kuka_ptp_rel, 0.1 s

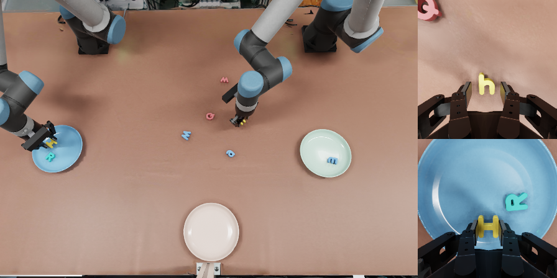R joints -206 -71 118 -138 -90 -76, 514 -624 40, 1 0 -100, 77 -64 1, 28. L joints -236 -65 113 -138 -90 81, 417 153 27, 0 0 -100, -69 73 0, 42. Camera 868 39 1048, -34 -2 -94, 0 100 -2

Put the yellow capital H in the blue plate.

R: PTP_REL {A1 0.03, A2 0.18, A3 -0.09, A4 0.02, A5 -0.07, A6 0.03}
R: GRIP(41.9)
L: PTP_REL {A1 0.01, A2 0.03, A3 0.06, A4 -0.20, A5 -0.01, A6 0.02}
L: GRIP(1.9)
